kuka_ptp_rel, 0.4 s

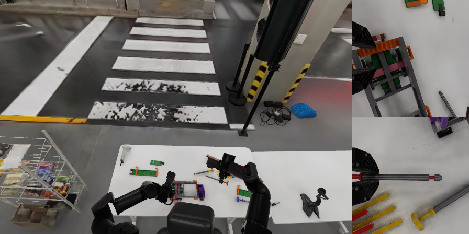R joints -85 -30 126 -62 -50 40 38, 503 -330 56, -3 -6 -100, 92 -40 0, 11. L joints -42 41 -67 -111 102 41 62, 402 64 118, 42 -17 -89, -35 -94 1, 35. Camera -95 78 1398, 69 -4 -72, -2 -100 3

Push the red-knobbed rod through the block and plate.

R: PTP_REL {A1 0.19, A2 0.19, A3 -0.02, A4 0.26, A5 -0.02, A6 -0.21, A7 0.07}
R: GRIP(0.0)
L: PTP_REL {A1 -5.85, A2 1.67, A3 -3.20, A4 -0.28, A5 -9.24, A6 10.12, A7 -17.87}
L: GRIP(34.4)
